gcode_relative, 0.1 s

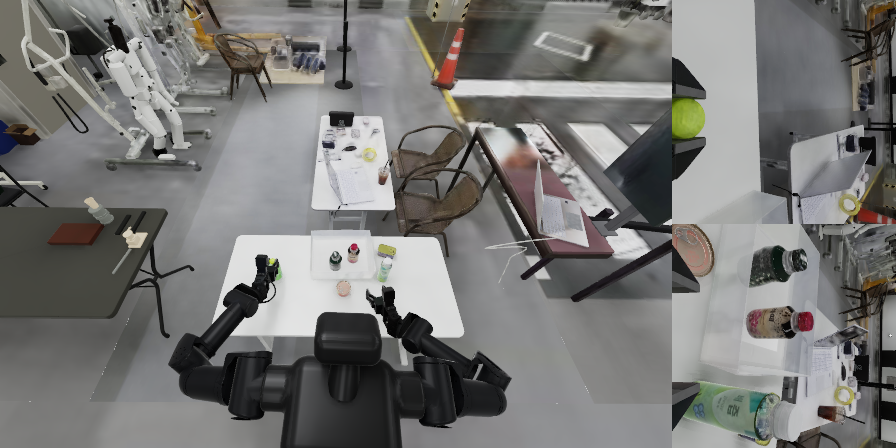R 442 -158 147, 88 23 -42, 25 -97 0, 67. L 563 339 159, 90 -2 -44, -2 -100 -1, 30. Camera -85 22 1290, 62 1 -78, 3 -100 1

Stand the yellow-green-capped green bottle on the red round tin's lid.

T1 G91 G1 X0.0 Y0.0 Z0.0 A0.0 B0.0 C0.0 S68.3
T2 G91 G1 X-11.5 Y-19.8 Z4.1 A0.1 B0.0 C0.1 S0.0
